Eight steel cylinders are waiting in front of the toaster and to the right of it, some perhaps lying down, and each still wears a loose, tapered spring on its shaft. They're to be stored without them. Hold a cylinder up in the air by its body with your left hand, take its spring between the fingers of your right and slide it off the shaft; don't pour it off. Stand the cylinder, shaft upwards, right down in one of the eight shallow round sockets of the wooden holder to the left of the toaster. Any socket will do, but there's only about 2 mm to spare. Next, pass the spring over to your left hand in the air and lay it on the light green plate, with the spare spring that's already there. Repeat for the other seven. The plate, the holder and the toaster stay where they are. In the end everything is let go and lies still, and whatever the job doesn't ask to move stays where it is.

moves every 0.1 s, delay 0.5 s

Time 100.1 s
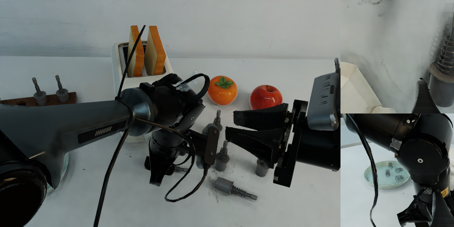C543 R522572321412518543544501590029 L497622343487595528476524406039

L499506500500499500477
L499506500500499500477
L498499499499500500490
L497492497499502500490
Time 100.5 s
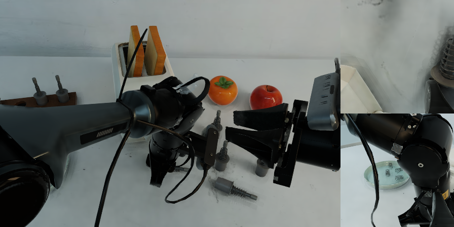C543 R522572321412518543544501590029 L497622343487595528477524406024

L493489491498506501490
L489488485497509502490
L483491477495514503490
L482493473494517503490
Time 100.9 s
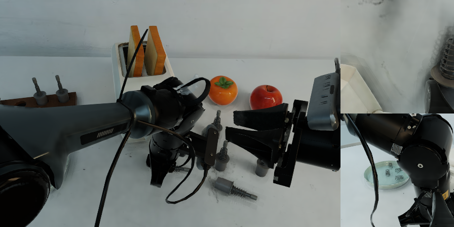C543 R522572321412518543544501590029 L497622343487595528478525406024

L479493472494520502490
L477494474494520502490
L476492474493521502490
L477490474493521502490
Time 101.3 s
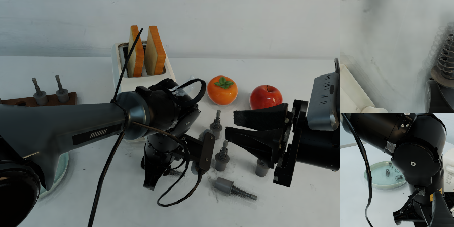C543 R522572321412518543544501590029 L493622339485595526469520407024

L482490471493520503490
L488490472494518502490
L493490478496514501490
L496496482497510500490
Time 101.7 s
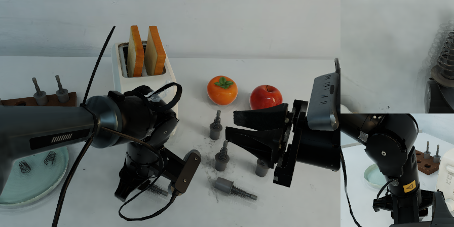C543 R522572321412518543544501590029 L485622330486597522448512415024

L498501485497508500490
L500502488498506499490
L503502492499505498490
L505501496500503498490
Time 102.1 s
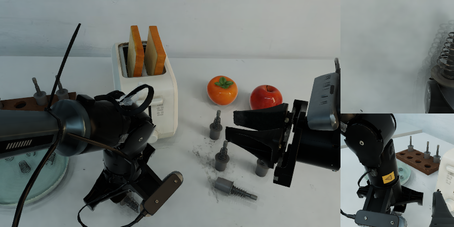C543 R522572321412518543544502590029 L479620322486598517432503427024

L505502496
L505503495
L505504495
L505503496499502498517
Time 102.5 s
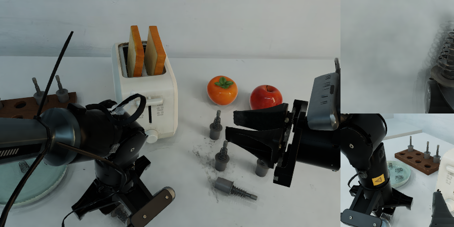C543 R522572321412518543544502590029 L476622319485598515427500431024

L505503496499502498517
L505504495502502502513
L504503495505501506500
L503502495509500510500
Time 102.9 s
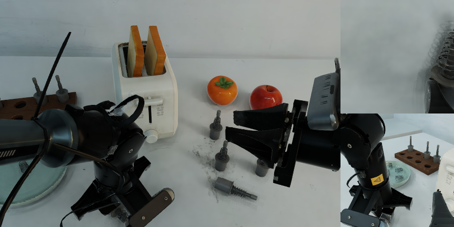C543 R522572321412518543544502590029 L476622319486598515427500432024

L501501497511500512500
L500501498512499512500
L500501498512499512500
L498502498510499511500
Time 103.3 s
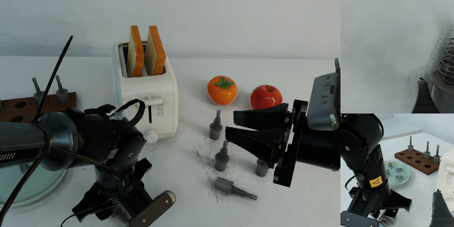C543 R522572321412518543544502590029 L478623318485597518426501433040

L497503497508499509500
L497502498505499507500
L497500498502499505500
L497500498501500503500
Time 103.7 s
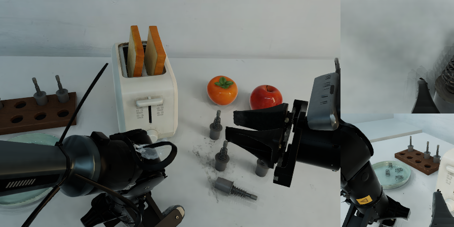C543 R522572321412518543544502590029 L479624318474591531426502433040

L498499497
L499499497500500502460
L499499497500500502460
L499499498500500501476
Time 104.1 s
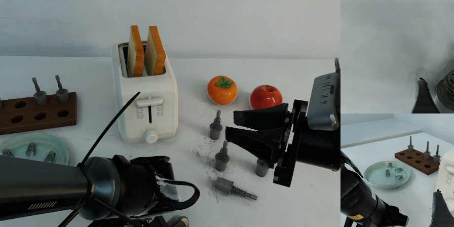C543 R522572321412518543544502590029 L479625318468587538426502433040

L499499499500500501476
L499499499500500501476
hold
hold
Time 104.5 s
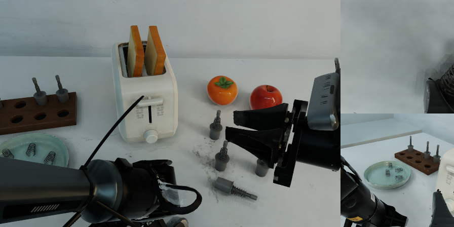C543 R522572321412518543544502590029 L478625317467586538426501433025

hold
hold
R496501500500498500500 L499492501500498499490
R493502499500497500500 L498484501501497497490
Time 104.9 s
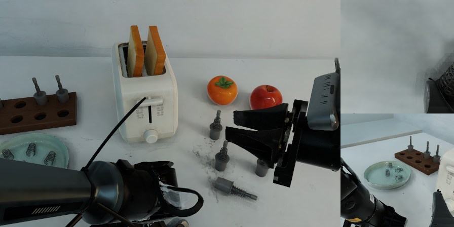C543 R522572321412518543544502590029 L478624317466586538426500433025

R491503499499496500500 L498476500502493492490
R489503499499495501500 L500470501503489487490
R487501500500494501500 L500472501504486484490
R486500500500493501500 L500476501504484482490
R484499500500492502500 L501480502505483481490
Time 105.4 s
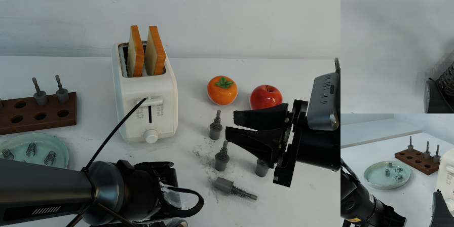C543 R522573321412518543544502590029 L477624317465586538426499432025

R483500499500491502500 L502483502505483480490
R482502497500491501500 L503486502505483479490
R482502497500491501500 L503487503505484479490
R482502496501491501500 L504488503505484479490
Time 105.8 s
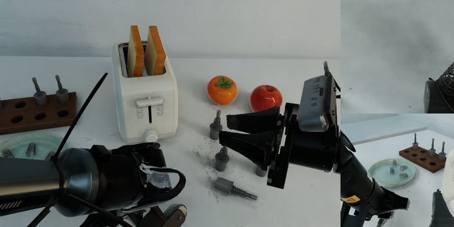C543 R519574321410519539541504591029 L477616316472588537436511424025

R482502497501491501500 L505488504505484478490
R482502497501491500500 L506488503505484478490
R482502497501491500500 L506489504506484478490
R482502496501491500500 L506490504506484477490
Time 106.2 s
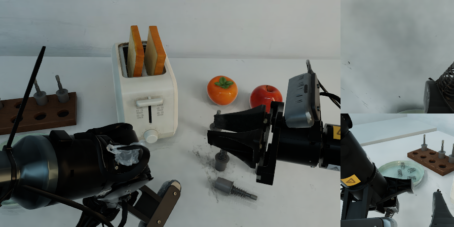C543 R515575321407518533535506594029 L476612316481591537454525415025

R482502496501491501500 L506490504506485477490
R482502496501491501500 L507490505505485477490
R482503496501491501500 L508490505505485477490
R482503495501491500500 L508491506506485476490
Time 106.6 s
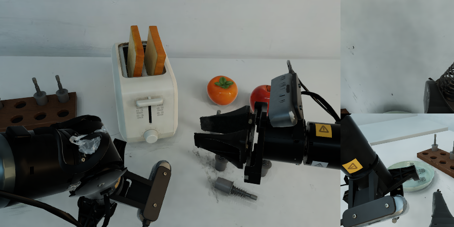C543 R510576321405518527528507596029 L475610316492592538475535410025

R482503495502491500500 L507491506506485476490
R482503496502492500500 L507490507506485476490
R482502496502492501500 L507488507506484476490
R483503496502492501500 L508486508506484476490
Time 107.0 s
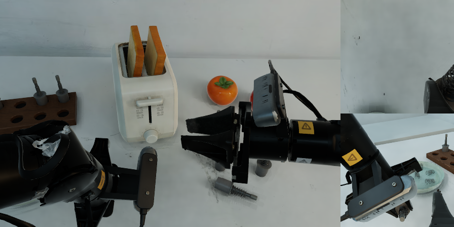C543 R505578321404518520522507597029 L475609316503591541498541409025

R483503496502492501500 L507484508507484475490
R483503496502492500500 L507482509507485475490
R483503496503492500500 L506480509507485475490
R483503496503492500500 L506479509507485476490
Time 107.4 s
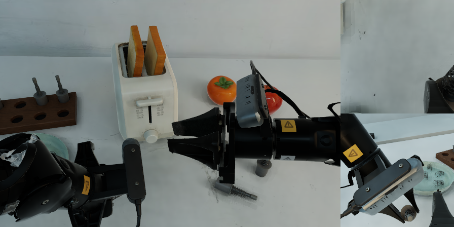C543 R500579320403518515516507598029 L475610316515588545522542412025

R483503496503493500500 L505478510507484476490
R483503496503493500500 L504476511507484476490
R483503496503493500500 L502475511508485476490
R483504497503493500500 L502474511508486476490
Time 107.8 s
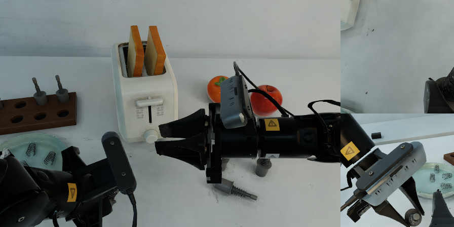C543 R496581320402518509511507599029 L475608316525582552544538419025

R484505497503493500500 L501473511509486476490
R485505497503493500500 L500473512508486477490
R487504496503494500500 L500473512508487479490
R488502496503495500500 L499475512508489482490
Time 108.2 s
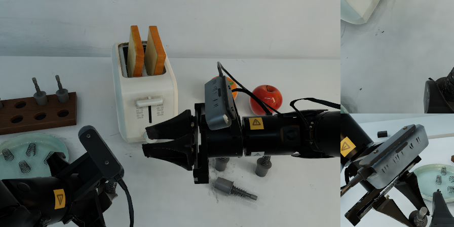C543 R491582320402518505506506600029 L475606316532575559565528429025

R489502496503495500500 L498475512508490484490
R489502496503495500500 L497476511508491484490
R489503497503495500500 L496475511508490484490
R491502497503496500500 L498477510508492487490
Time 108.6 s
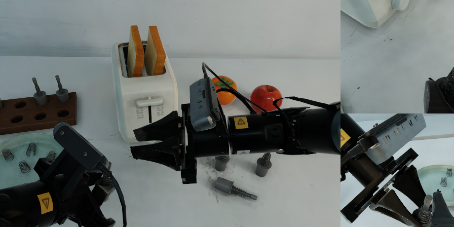C543 R487584320402518501502505600029 L475602317537566566579515440025

R494502497502496500500 L499479509508495491490
R496501497502497500500 L499482509507497494490
R497501498502497500500 L500483508506498495490
R498501497502497500500 L500483508506498496490
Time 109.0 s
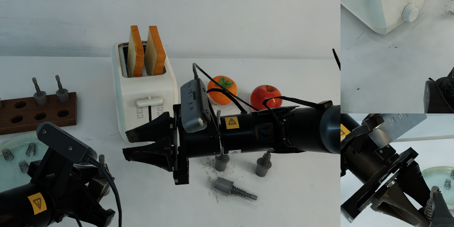C543 R484584320402518498499504600029 L474600318539559571585506448025

R498500497502497500500 L500483508506499496490
R498500497 L500485507506499497490
R498499497 L501489505504499497490
R499499498 L501494503
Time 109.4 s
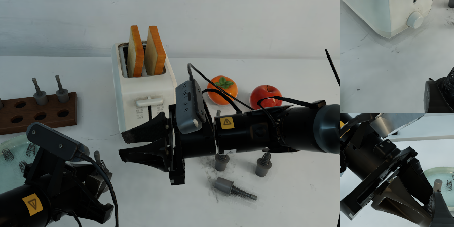C543 R483584320402518498498503600029 L474599319539557573587502451025

L501497502
L500498501
hold
hold
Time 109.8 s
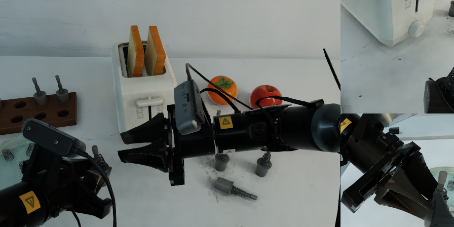C543 R483585319402519496496502600029 L474596320540552575588502452025

hold
hold
R492503500
R484506500498500500500
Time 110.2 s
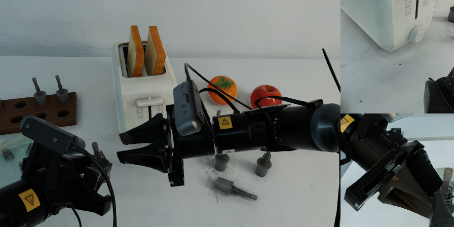C543 R483585319402518495495502600029 L474595321540551576588502452025

R476508500
R473509502497502499500
R477507504497503499494
R481505504497503499494
R489503504498503499483
R494503504498503499486
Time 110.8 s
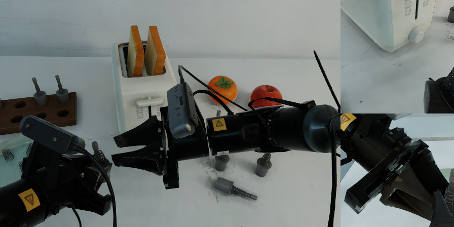C543 R478586318402518492493502600029 L474595321540551576588502452025

R498503502498502499493
R498503500
R498503500
R498502500
